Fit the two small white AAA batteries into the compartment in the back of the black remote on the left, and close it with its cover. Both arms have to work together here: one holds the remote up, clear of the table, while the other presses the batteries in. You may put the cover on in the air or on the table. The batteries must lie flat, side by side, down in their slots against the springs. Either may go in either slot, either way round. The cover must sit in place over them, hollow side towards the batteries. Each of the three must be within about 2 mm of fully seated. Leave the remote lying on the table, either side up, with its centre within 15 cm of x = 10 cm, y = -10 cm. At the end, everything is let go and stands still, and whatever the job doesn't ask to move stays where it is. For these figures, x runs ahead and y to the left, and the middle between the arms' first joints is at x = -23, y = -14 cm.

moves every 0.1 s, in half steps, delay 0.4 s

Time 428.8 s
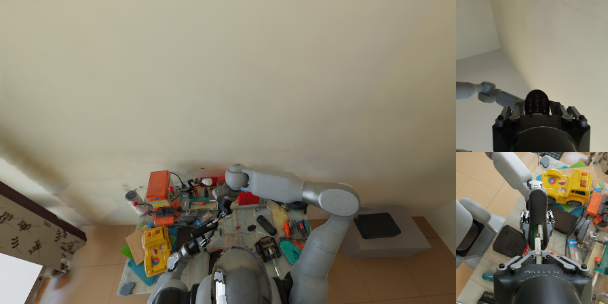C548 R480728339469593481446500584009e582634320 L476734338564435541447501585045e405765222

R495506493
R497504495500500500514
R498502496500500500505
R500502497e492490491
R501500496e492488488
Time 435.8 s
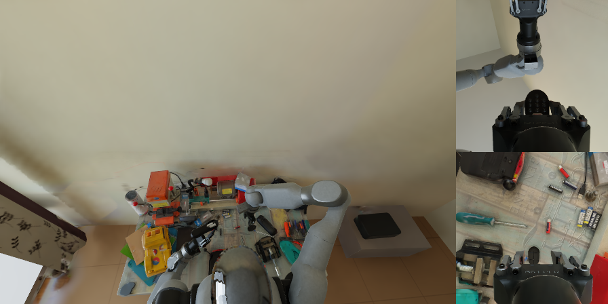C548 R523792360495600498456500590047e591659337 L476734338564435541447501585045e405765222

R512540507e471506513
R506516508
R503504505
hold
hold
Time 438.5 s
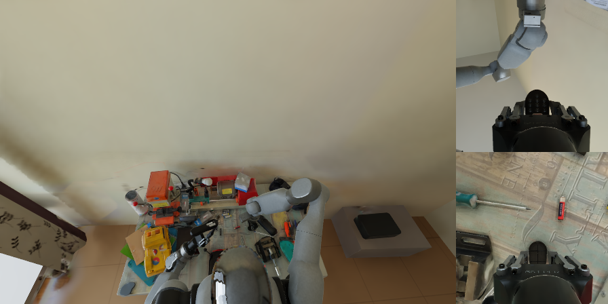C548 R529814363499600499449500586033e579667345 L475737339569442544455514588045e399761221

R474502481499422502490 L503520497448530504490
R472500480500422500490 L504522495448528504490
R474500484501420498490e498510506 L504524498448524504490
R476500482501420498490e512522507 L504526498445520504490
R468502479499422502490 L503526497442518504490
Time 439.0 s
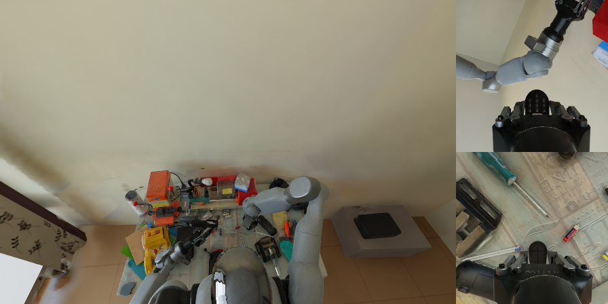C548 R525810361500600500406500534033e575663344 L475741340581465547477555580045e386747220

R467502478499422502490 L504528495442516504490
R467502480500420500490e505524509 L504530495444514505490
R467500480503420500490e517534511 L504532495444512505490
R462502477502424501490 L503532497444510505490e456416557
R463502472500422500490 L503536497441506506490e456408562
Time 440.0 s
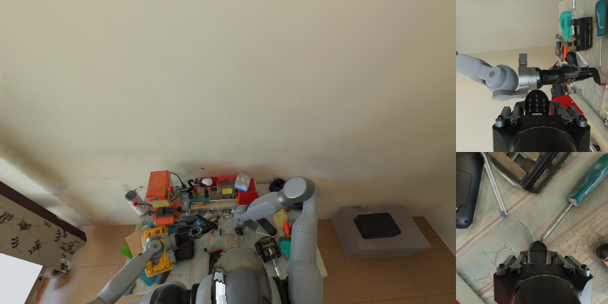C548 R510810354500600504457504410033e570668348 L473758342591517537485599494045e364713238

R483528489501458498490 L501544496444490511490
R495536496501490498490 L501542498446488510490
R500532503 L501546498446484510490
R497522500 L497550500446480512490
R497510503502498501515 L497552500447476514490
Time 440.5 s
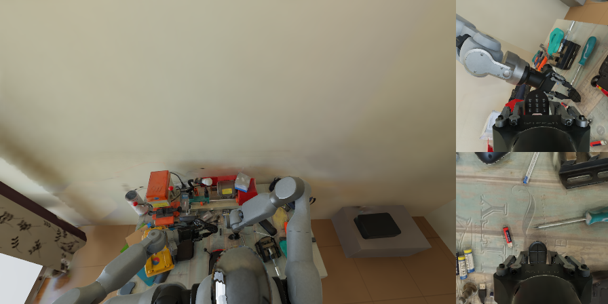C548 R502813348498600504518505402033e562669349 L473768343586541529481580444045e361702250

R499502502500498500515 L496552502449474512490
R499488502500500500513 L496554499451472512490
R499478502 L493556502452470515490
R511444509500506500500 L502556501452470515490
R527416514500512500500 L503560505454468514490
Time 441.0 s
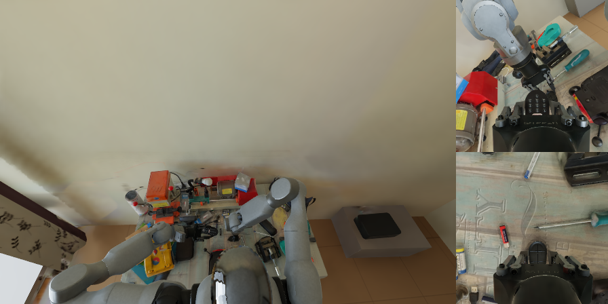C548 R502818348499600504518505402043e560671350 L473780343577561521491542410045e362691268

R556424536502526501500 L527570504468478510490e538494601
R581448543502538501500 L550576502481488508490
R598464547500544500500e560446459 L552564499490496502490
R597464549502542501500e545440454 L543548499
R581468543503532500500 L527532502
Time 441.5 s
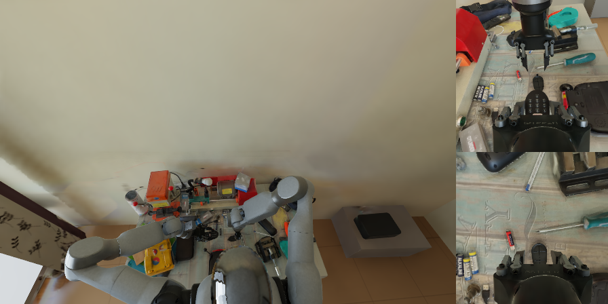C548 R507805351499600505509505400047e567662345 L474794345565575513515504401045e368684289

R561478530500526500500 L521520499
R528488513500514500500e497476485 L510508500
R511496509e482480493 L504502498
R502498504
hold
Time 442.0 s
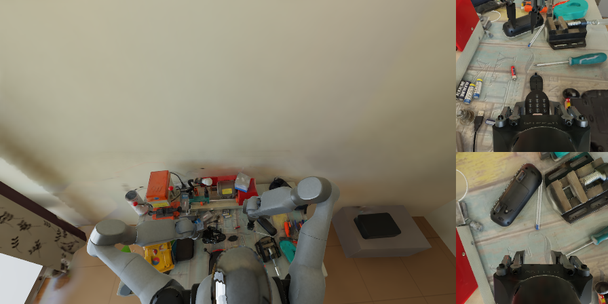C548 R528798361501600504477504403047e579652337 L484805345563576511517500401045e375687305

hold
hold
L513506500
L526510503
L545514506500498497490
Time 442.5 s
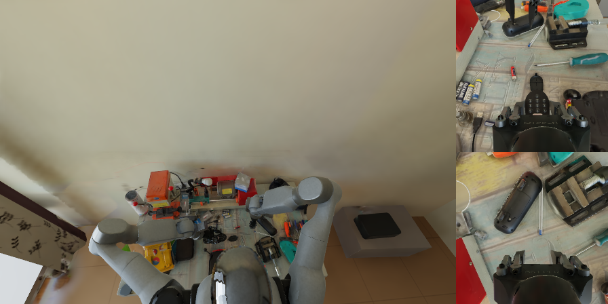C548 R530797362501600505475505403047e579649336 L484806345564576511517500401045e377688307

L553520508
L557524506498498496490
L559522510
L545520508
L533514507
L515514504
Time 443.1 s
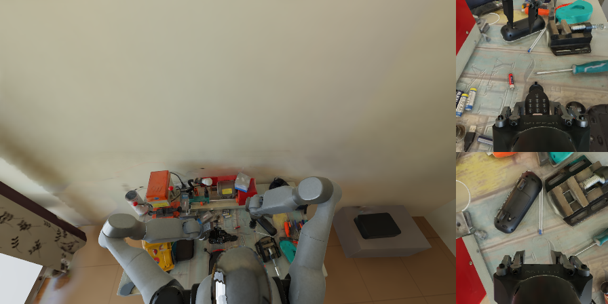C548 R530797362501600505474505403047e579649336 L495809346565575512518499402045e382691314

L506512502e520490519
L500512503e520486517
L497510503
L495510503
L494510501
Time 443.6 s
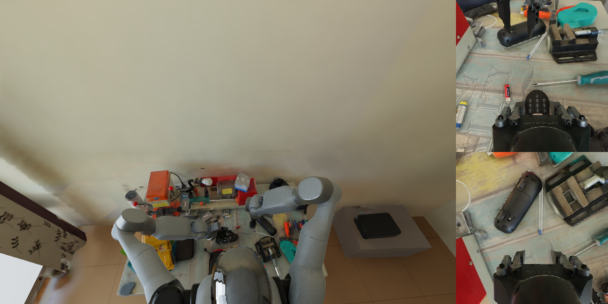C548 R530797362501600505474505403047e579649336 L503813347566574512519499402045e388695321

L496510499
L497510497e515488513
L497508497e514486511
L493508496
L491508498
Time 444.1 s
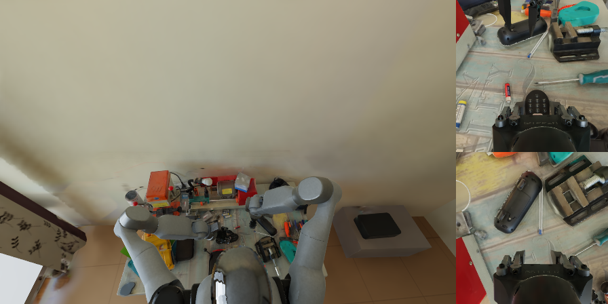C548 R530797362501600505474505403047e579649336 L503814348566574512519499402045e390693324

L491508498
L493508499
L493508499
L493508499
L493508499
L493506499500498500516
L493506499500498500516
L490502497499500502515
L496492499500500500505e504484501
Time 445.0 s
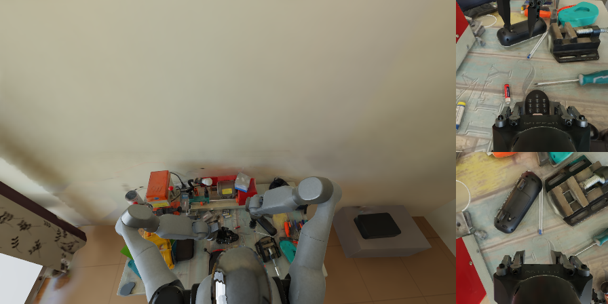C548 R530797362501600505474505403047e579649336 L503814348566574512518499402045e392692325

L487468500e490468487
L479448493
L477436494
L476436491
L482448493
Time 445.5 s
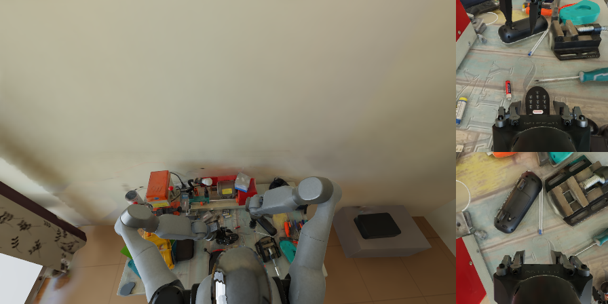C548 R530797362501600505474505403047e579649336 L501813348566574512519499402059e390689323

L487462494
L494480495
L500492497
L503498497
hold
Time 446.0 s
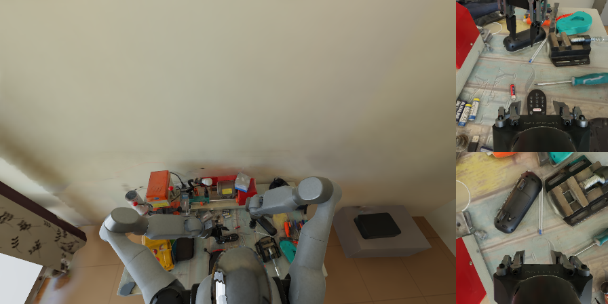C548 R530797362501600505474505403047e579649336 L495800347566574512519499402059e384681316

hold
hold
hold
hold
hold
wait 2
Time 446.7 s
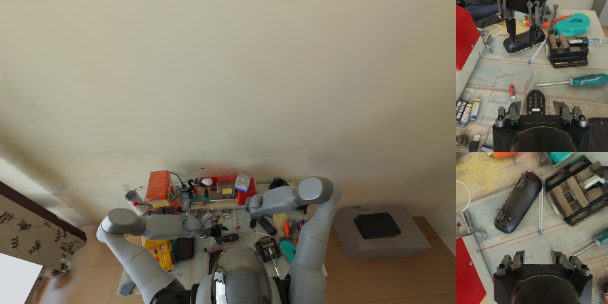C548 R530797362501600505474505403047e579649336 L495800346566574512519499402059e383680314

hold
hold
hold
hold
hold
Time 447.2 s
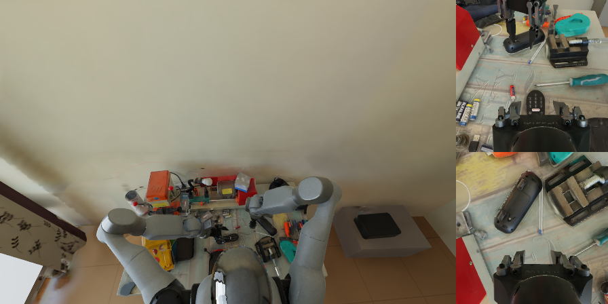C548 R530797362501600505474505403047e579649336 L495799346566574512519499402059e383680314

hold
hold
hold
hold
hold
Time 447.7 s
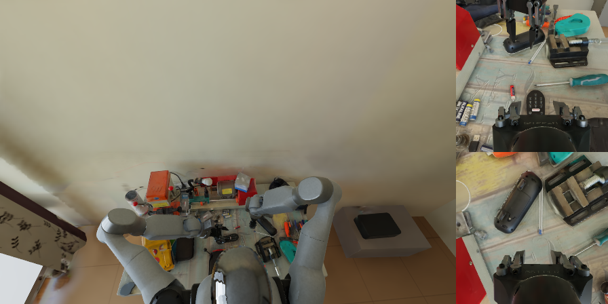C548 R530797362501600505474505403047e579649336 L495799346566574512519499402059e383680314

done
